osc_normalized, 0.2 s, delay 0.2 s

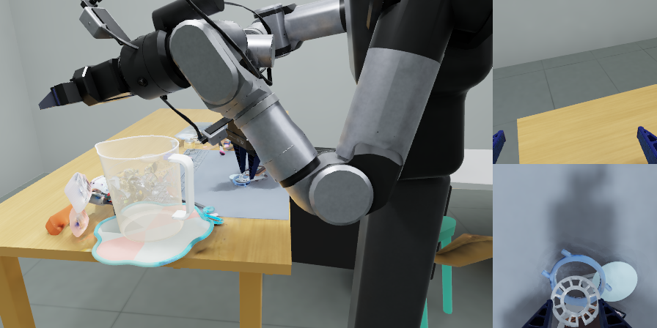R 288 -38 28, 4 -4 -100, 72 -69 5, 36. L 534 221 240, 95 -14 -27, -15 -99 -2, 103. Camera 111 752 346, 21 -92 -34, -98 -22 0

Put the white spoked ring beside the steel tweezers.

[-0.001, -0.001, 0.094, -0.003, 0.003, -0.003, 0.51, 0.000, 0.000, 0.000, 0.000, 0.000, 0.000, -1.00]
